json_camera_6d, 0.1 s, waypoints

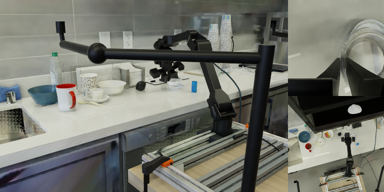R 129 -87 1495, 5 77 64, 91 -30 28, 5. Camera 397, 0 -96 -28
{"arm": {"position": [0.129, -0.087, 1.495], "rotation": [-0.401, -0.569, 0.718, 0.914, -0.296, 0.277], "gripper": 0.005}}

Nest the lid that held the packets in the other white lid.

{"arm": {"position": [0.148, -0.090, 1.505], "rotation": [-0.368, -0.574, 0.732, 0.927, -0.288, 0.240], "gripper": 0.000}}
